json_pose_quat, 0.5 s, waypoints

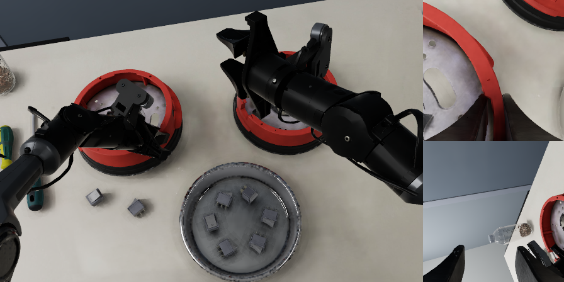R 395 -60 354, 80 53 -30, -32 -5 -95, 44. L 401 79 95, 27 -57 -78, -72 -65 22, 13. Camera 14 -12 852, 43 -1 -90, -12 -99 -4
{"right": {"position": [0.395, -0.060, 0.354], "rotation": [0.540, -0.681, 0.430, -0.244], "gripper": 0.044}, "left": {"position": [0.401, 0.079, 0.095], "rotation": [0.226, 0.875, -0.350, 0.247], "gripper": 0.013}}

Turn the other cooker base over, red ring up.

{"left": {"position": [0.409, 0.080, 0.090], "rotation": [0.198, 0.862, -0.381, 0.270], "gripper": 0.000}}
